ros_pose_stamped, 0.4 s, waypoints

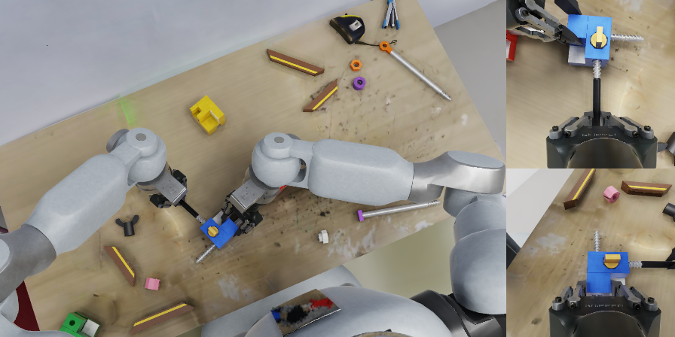R 279 42 42, -17 47 -87, 94 34 0, 36. L 389 120 28, -18 -8 -98, -41 91 0, 12. Camera 145 41 1239, 20 -9 -98, -42 -91 0
right_pose: {position: {x: 0.2793, y: 0.0415, z: 0.0421}, orientation: {x: -0.555, y: -0.791, z: -0.148, w: 0.212}}
right_gripper: {position: 0.0361}
left_pose: {position: {x: 0.3887, y: 0.1200, z: 0.0279}, orientation: {x: 0.210, y: -0.973, z: 0.021, w: 0.098}}
left_gripper: {position: 0.0125}

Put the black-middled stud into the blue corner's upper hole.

right_pose: {position: {x: 0.2791, y: 0.0411, z: 0.0422}, orientation: {x: -0.554, y: -0.791, z: -0.150, w: 0.213}}
right_gripper: {position: 0.0000}
left_pose: {position: {x: 0.3875, y: 0.1148, z: 0.0385}, orientation: {x: 0.192, y: -0.980, z: 0.013, w: 0.050}}
left_gripper: {position: 0.0000}
